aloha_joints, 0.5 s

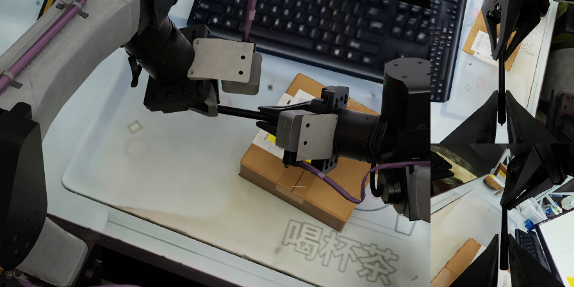R joints 27 98 40 27 -57 -68, 275 67 132, 4 96 -28, 76 16 63, 14. L joints -3 83 65 -66 27 73, 259 139 153, 6 -45 -89, -98 -21 4, 12. Camera -107 -2 881, 40 15 -91, 34 -94 0
[-0.058, 1.457, 1.132, -1.148, 0.465, 1.270, 0.14, 0.467, 1.716, 0.700, 0.469, -0.996, -1.195, 0.15]

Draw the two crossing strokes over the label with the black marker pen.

[-0.045, 1.457, 1.131, -1.144, 0.447, 1.281, 0.00, 0.466, 1.720, 0.709, 0.502, -0.975, -1.148, 0.00]
